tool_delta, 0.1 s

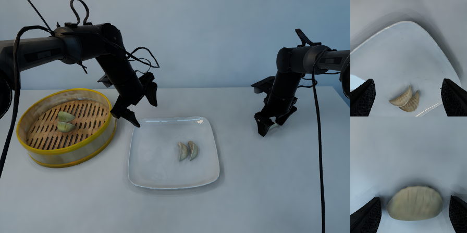R 278 499 464, 2 100 -4, 84 0 54, 71. L -92 409 437, 26 96 8, 56 -22 80, 70. Camera 513, -1 70 72, 100 2 0

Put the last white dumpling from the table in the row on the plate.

R499499502500499499484 L536501479493506523499
